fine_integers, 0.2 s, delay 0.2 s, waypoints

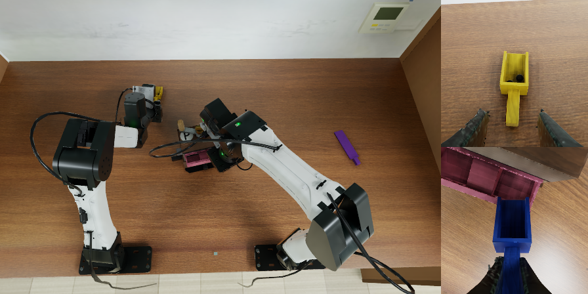R 250 -65 165, 16 10 -98, 54 -84 0, 11. L 533 187 40, 86 -9 -50, -11 -99 0, 40. Camera -46 -36 878, 43 -2 -90, -2 -100 2
24979,-6517,16530,-29511,-8590,-2866,1126,53293,18718,4042,26756,-1454,15384,3992

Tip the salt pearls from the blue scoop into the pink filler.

22882,-11478,17530,-28699,-8371,-5537,0,53247,18768,3994,26831,-1367,15362,3932
